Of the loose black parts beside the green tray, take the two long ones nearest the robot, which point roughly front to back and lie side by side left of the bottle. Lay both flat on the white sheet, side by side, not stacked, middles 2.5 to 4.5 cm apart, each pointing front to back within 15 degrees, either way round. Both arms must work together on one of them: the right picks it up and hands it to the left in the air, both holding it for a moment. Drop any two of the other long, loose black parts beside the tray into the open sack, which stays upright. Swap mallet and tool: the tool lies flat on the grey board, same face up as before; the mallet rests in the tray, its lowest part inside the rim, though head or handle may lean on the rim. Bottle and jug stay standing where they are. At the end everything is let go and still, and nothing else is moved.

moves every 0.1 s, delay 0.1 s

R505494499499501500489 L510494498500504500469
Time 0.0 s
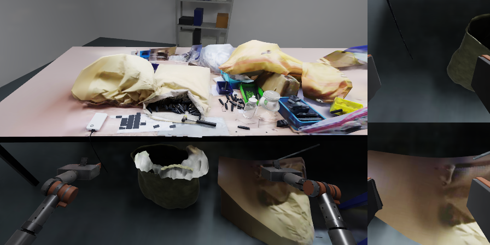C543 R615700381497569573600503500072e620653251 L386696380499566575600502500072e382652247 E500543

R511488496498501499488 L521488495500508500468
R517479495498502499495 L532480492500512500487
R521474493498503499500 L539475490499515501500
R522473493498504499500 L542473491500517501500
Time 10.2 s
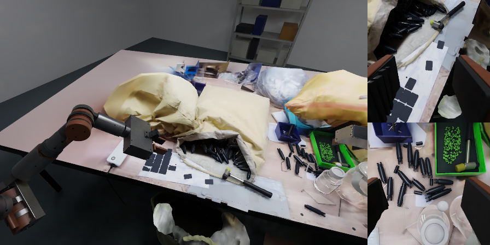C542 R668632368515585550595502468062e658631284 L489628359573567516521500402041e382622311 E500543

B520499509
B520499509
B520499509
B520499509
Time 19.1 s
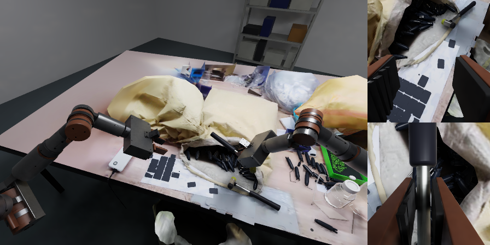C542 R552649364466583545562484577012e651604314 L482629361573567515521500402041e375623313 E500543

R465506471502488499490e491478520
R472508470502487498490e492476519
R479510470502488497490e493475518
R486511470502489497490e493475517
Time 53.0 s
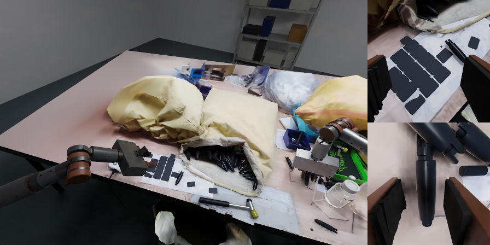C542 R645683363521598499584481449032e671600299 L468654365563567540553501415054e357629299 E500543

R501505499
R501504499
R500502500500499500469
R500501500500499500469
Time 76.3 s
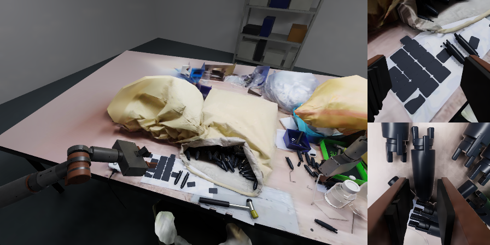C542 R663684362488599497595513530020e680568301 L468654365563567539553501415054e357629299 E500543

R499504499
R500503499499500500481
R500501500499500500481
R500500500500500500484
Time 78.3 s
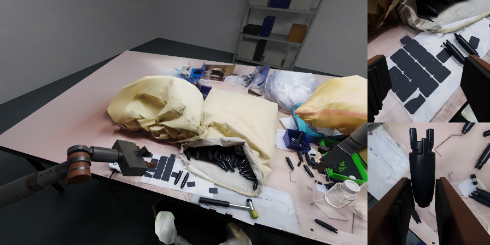C542 R629642349483598506583511555018e688552287 L468654365563567539553501415054e357629299 E500543

R463472491505492502490
R465473491505493502490
R480484495503495501490
R495495500
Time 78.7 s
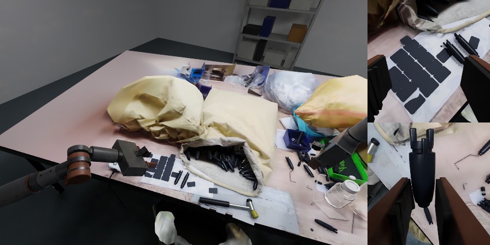C542 R615632346480597510576509564018e688551288 L468654365563567539553501415054e357629299 E500543

hold
hold
hold
R498503500500500499490e498501505
R492511502500497496490e492503517
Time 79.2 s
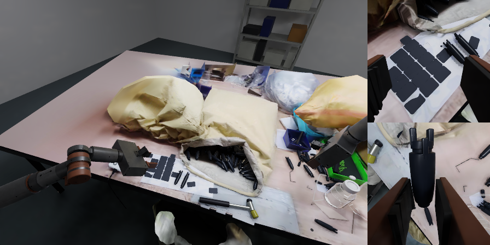C542 R616632346481598510576508564018e686551291 L468654365563567539553501415054e357629299 E500543

R484522503499494492490e484508532
R474531503499491490490e475515545
R461539502501488490490e467524552
R448545499502487492490e458536554
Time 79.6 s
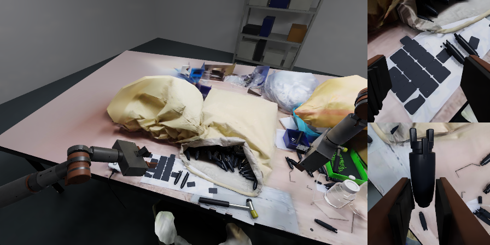C542 R605644348493599510569497572018e676558305 L468654365563567539553500415054e357629299 E500543

R433549493502486494490e448548553
R420551485503487498490e440559546
R409548475504489503490e436567534
R403542465504491506490e433571521
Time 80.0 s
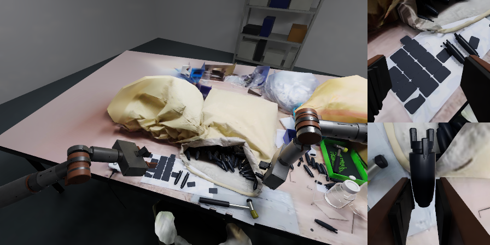C542 R574664344495599515555490583018e653580322 L467654365563567540553500415054e357629299 E500543

R401532458503493509490e432571508
R405522454501497512490e436566496
R415513455500500513490e444557487
R429505460500501511490e453546484
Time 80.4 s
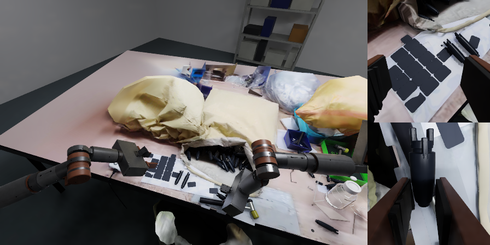C542 R535674327479596519553495585018e629605324 L468654365563567539553500415054e357629299 E500543

R447500469499501509490e464534484
R469499481499501506490e480519489
R489500492e493507495
R498500498
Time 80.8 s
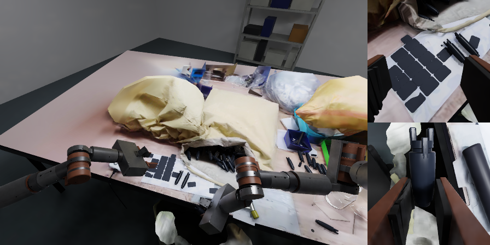C542 R521674318472594519554500584018e617616320 L468654365563567539553500415054e357629299 E500543

hold
hold
hold
R500500500500500500514
R500500500500500500512
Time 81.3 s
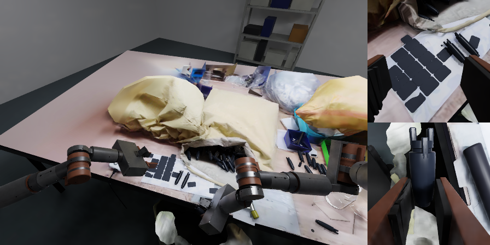C542 R521674318471594519554500584023e617615320 L468654365563567539553500415054e357629299 E500543

R503490510500504500496
R506479521499508501489
R508472532499512501500
R511469541499516501500
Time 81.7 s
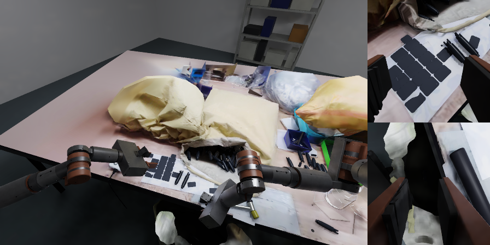C542 R523667325473594520563502578022e618612322 L468654365563567539553500415054e357629299 E500543

R510468544499516502500
R511468544499516501500e504476515
R511467543499517501500e502476515
R510466543499517501500
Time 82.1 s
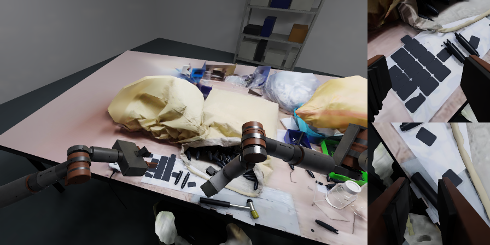C542 R527654343477594524580505560021e619604327 L468654365563567539553500415054e357629299 E500543

R510468543499516501500
R510467543499516502500
R509468540499516502500
R508470538499515501500
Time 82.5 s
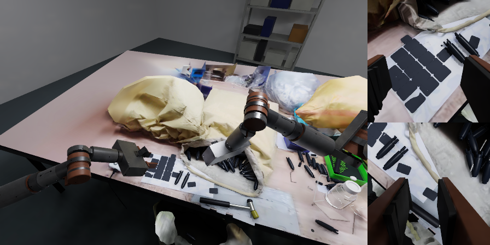C542 R532641360482594527592507538021e618597332 L468654365563567539553500415054e357629299 E500543

R503482521499508501500
R500494505
hold
hold
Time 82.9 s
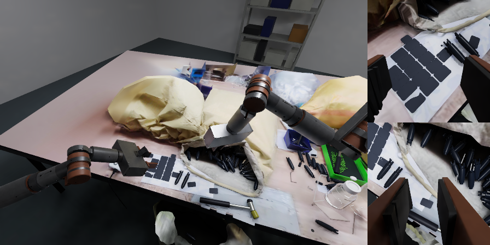C542 R533635367483594528595508531021e617593334 L468654365563567539553500415054e357629299 E500543

hold
R500500502e499501500
R500498507501501501500e499503499
R501495514501502503500e500506498
R503494520501503504500e500510496
R507493527502504505500e501512495
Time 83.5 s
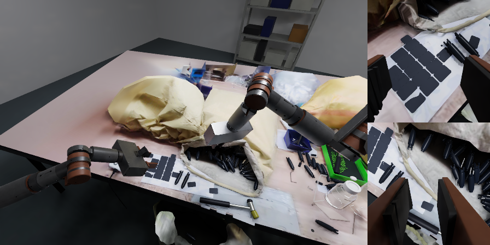C542 R533633373479593530595512529021e616597332 L468654365563567539553500415054e357629299 E500543

R512493532502504505500e501514493
R519493537501506505500e501516492
R526495541501507506500e502518491
R536499543502508506500e504519489
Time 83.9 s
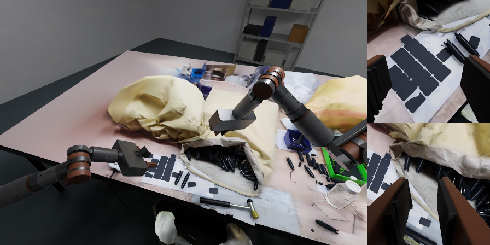C542 R540630387475591534596518523021e617602330 L468654365563567539553500415054e357629299 E500543

R547504543502510504500e505520488
R556508541501511503500e505520488
R565513538500511503500e506520487
R575520532499512502500e507520486
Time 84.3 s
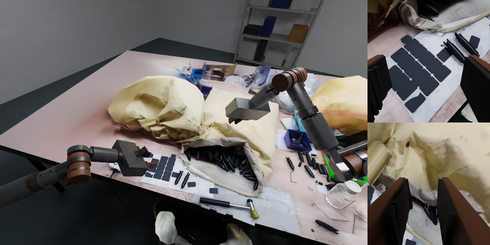C542 R562632406475588540597523509021e619610325 L468654365563567539553500415054e357629299 E500543

R583526525498512501500e508520485
R589530517498512500500e509519485
R592534507497512499500e510518484
R593538497496512499500e511516484
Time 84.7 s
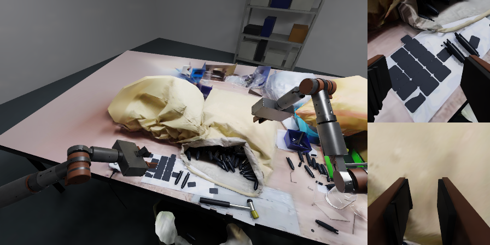C542 R599644415482589541597523492021e623618319 L468654365563567539553500415054e357629299 E500543

R592539488495512499500e512515484
R589540480494511498500e512514484
R583538474494510498500e511512485
R576536469495508498500e511512485
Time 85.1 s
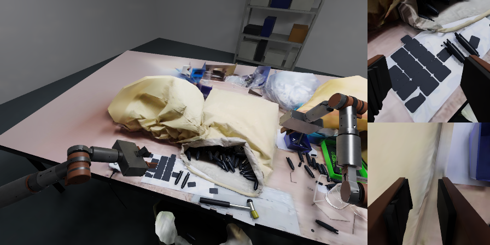C542 R637660408491593537595519475021e628624312 L468654365563567539553500415054e357629299 E500543

R568532466495507498500e511510485
R558529466495507499500e509508487
R548524469496506499500e508506489
R538519473496504499500e507505491
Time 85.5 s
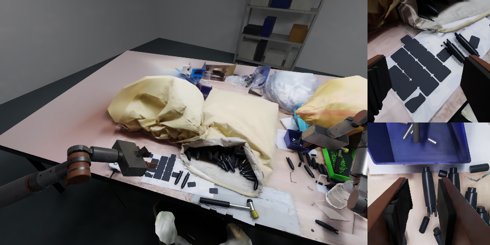C542 R662672395496595531592515465021e631627307 L468654365563567539553500415054e357629299 E500543

R527514480497503499500e505503494
R515507489e503502496
R505503495e501501498
hold
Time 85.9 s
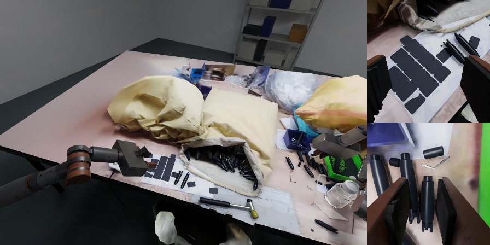C542 R670676390498596529591514462021e633629305 L468654365563567539553500415054e357629299 E500543

hold
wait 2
R501501501
R501501502
R501501502
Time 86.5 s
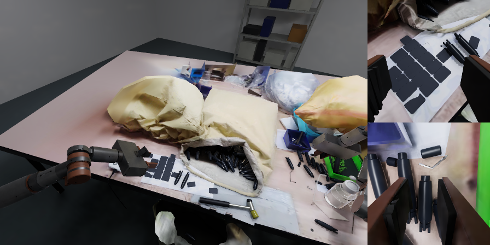C542 R670677390498596529591514462021e633629305 L468654365563567539553500415054e357629299 E500543

R501501502
R501502502
R501502502
R501501502
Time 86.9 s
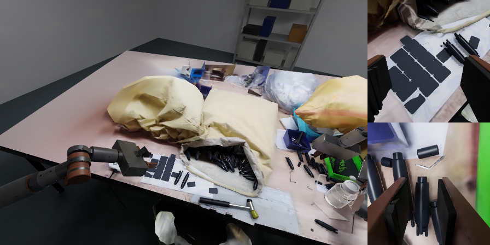C542 R671678390498596528591513462021e633628305 L468654365563567539553500415054e357629299 E500543

hold
hold
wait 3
R500496501
R500493503
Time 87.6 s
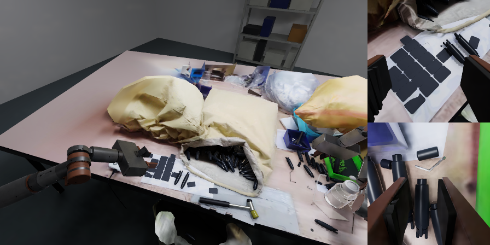C542 R671677391498596528592513462021e634628306 L468654365563567539553500415054e357629299 E500543

R501497506
R502503508
R500509503
R497511499
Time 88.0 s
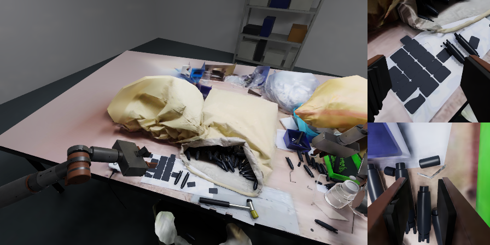C542 R671678393498596529591513462021e634627307 L468654365563567539553500415054e357629299 E500543

R497510498
R499509499
R500508500
R499508500500501500500
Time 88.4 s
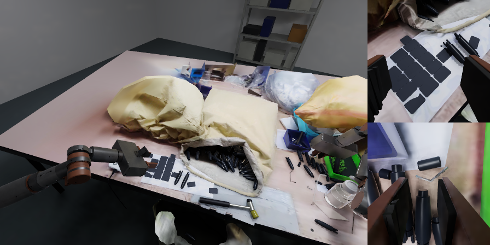C542 R671681393499596529591513462021e633627307 L468654365563567539553500415054e357629299 E500543

R499507500
R499507500
R499507500
R499508500
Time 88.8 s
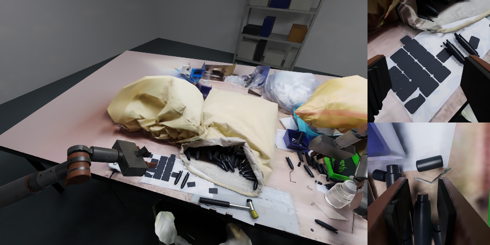C542 R671684393499596529591513461021e632628306 L468654365563567539553500415054e357629299 E500543

R499506500
R499504500
R500502500500500500480
R500501500500500500480
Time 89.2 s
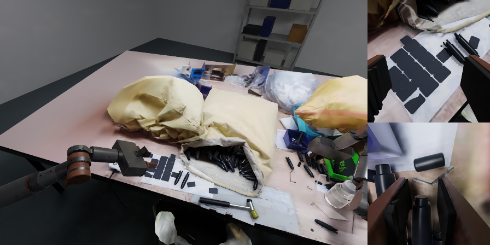C542 R670686393499596529591513461017e632628306 L468654365563567539553500415054e357629299 E500543

R500501500500500501485
R500500500500500501485
R500500500499500500485
R499486500
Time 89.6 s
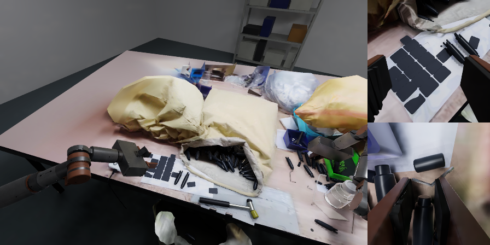C542 R670686393498596529591514461017e632628306 L468654365563567539553500415054e357629299 E500543

R498471501
R483468502503494499490
R468470501506488499490
R460472501507485499490
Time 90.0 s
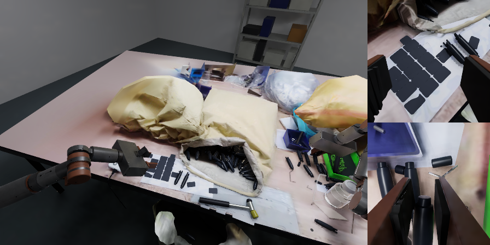C542 R663674393496595532594514470016e631629306 L468654365563567539553500415054e357629299 E500543

R460473501506485498490
R460472502506485499490
R460471502506485499490
R460470503506486499490
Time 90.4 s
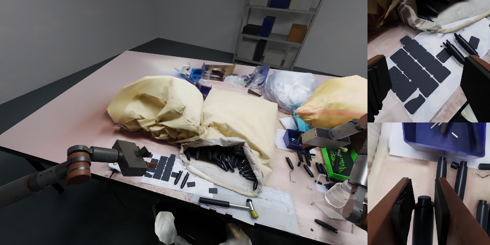C542 R644660394489591540599513496016e626632303 L468654365563567539553500415054e357629299 E500543

R459468505506485499490
R459468504506485498490
R460469503507485498490
R462472502506486499490
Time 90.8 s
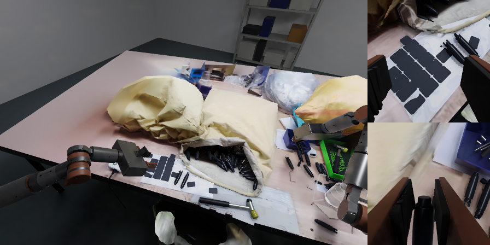C542 R629649394483588545598510517016e623632304 L468654365563567539553500415054e357629299 E500543

R464473502505487499490
R480485502503493499490
R495496501
hold
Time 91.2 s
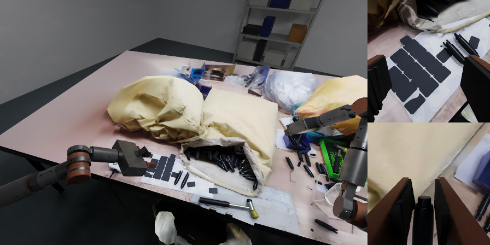C542 R619641395478586547595508529016e621632306 L468654365563567539553500415054e357629299 E500543

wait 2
R498500501e500500500
R490499502500498501490e499499501
R479499504500497500490e497499502
R469499506500496500490e495498503
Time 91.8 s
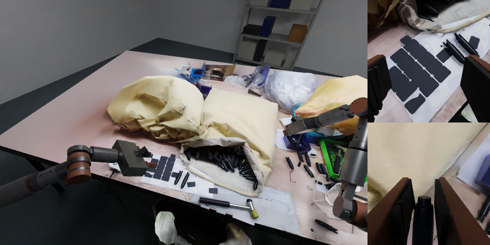C542 R616642395477586546595509530016e620631306 L468654365563567539553500415054e357629299 E500543

R458498506500495500490e493498504
R449497506501494500490e492497505
R441498504501492500490e491497505
R435499500500491500490e490496506
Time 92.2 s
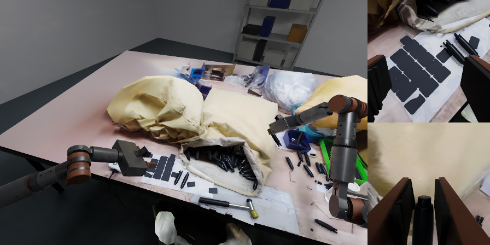C542 R595642397473586544592509539016e617630307 L468654365563567539553500415054e357629299 E500543

R430499495500491499490e490495507
R426500490500490499490e490494507
R424502484500489499490e491494507
R423504477500489499490e491494507
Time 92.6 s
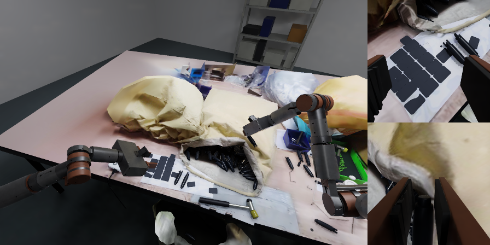C542 R564642393468586540586508551016e613628310 L468654365563567539553500415054e357629299 E500543

R425507470500489499490e491493507
R428510464499489498490e492493507
R434513458499489498490e492492508
R440515453499488497490e494492507
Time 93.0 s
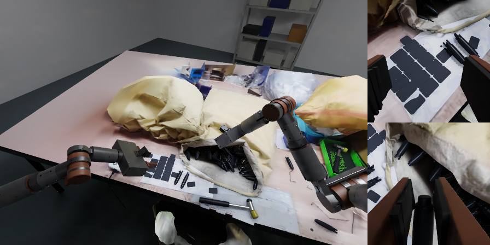C542 R533646378464587534577507564016e610625313 L467654365563567539553500415054e357629299 E500543

R448519449499489496490e494491508
R456520449499490497490e495491508
R465523448498490496490e496491508
R474524449498491495490e496490508
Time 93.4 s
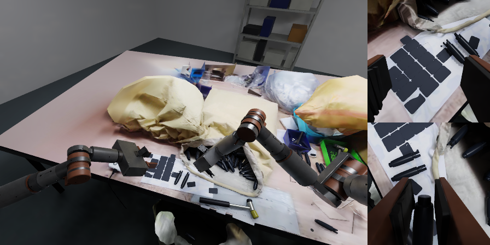C542 R514655355464590526567505574017e608622316 L468654365563567539553500415054e357629299 E500543

R481524451499492495490e497491508
R488525455499493495490e498491507
R494524460499493496490e499492507
R498521465499494496490e500493506
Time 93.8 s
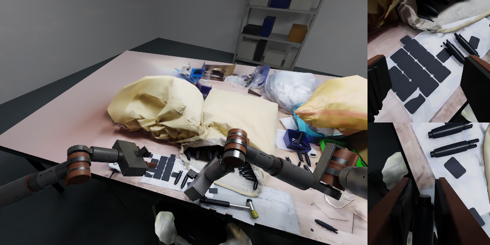C542 R508666336468592521559502581017e607619318 L468654365563567539553500415054e357629299 E500543

R502519471499496496490e499493505
R503515478499497497490e499494505
R504511485499498497490e499496503
R503506492e499498502
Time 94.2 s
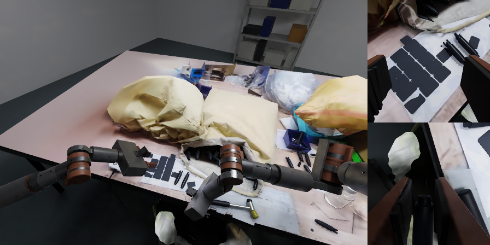C542 R509672325471594518555501584017e607616320 L468654365563567539553500415054e357629299 E500543

R501502497e500499501
hold
hold
hold
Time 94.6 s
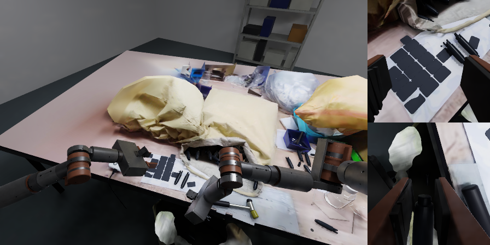C542 R510673325472594518555501584017e606616320 L468654365563567539553500415054e357629299 E500543

hold
R500500500500500500514
R500500500500500500513
R499488499500500500506
R498475499
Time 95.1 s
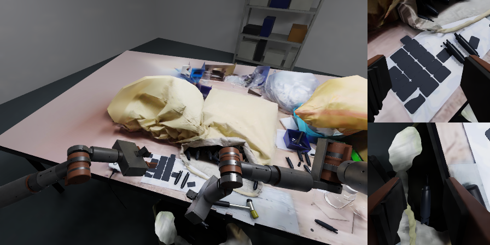C542 R510670324472594518555501584030e605614322 L468654365563567539553500415054e357629299 E500543

R495466497500500500516
R495464494500500500516
R494467494
R495473495
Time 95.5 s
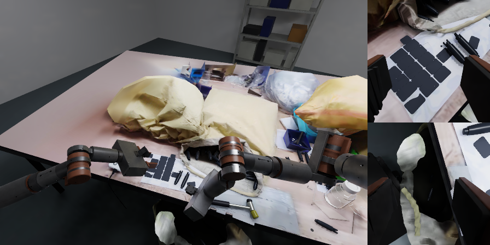C542 R508657322472594517555501584047e602611325 L468654365563567539553500415054e357629299 E500543

R497485497
R498495499
hold
hold
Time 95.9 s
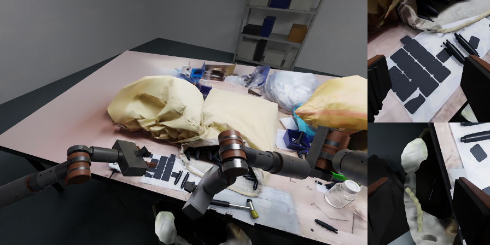C542 R507653321472594518554501584047e599608326 L468654365563567539553500415054e357629299 E500543

hold
hold
hold
hold
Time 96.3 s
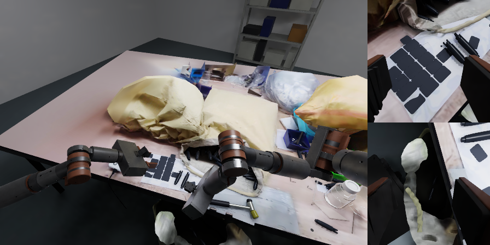C542 R507653321472594518554501584047e599608326 L468654365563567539553500415054e357629299 E500543

hold
hold
hold
hold
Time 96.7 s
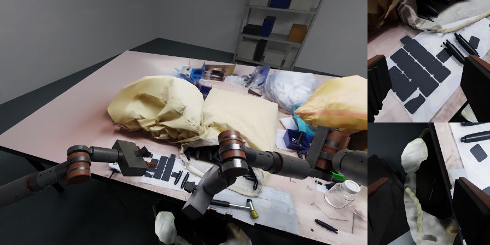C542 R507653321472594518554501584047e599608326 L468654365563567539553500415054e357629299 E500543

hold
hold
hold
hold
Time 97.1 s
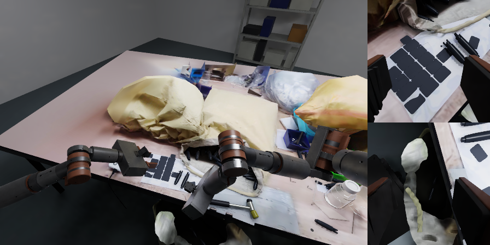C542 R507653321472594518554501584047e599608326 L468654365563567539553500415054e357629299 E500543

done
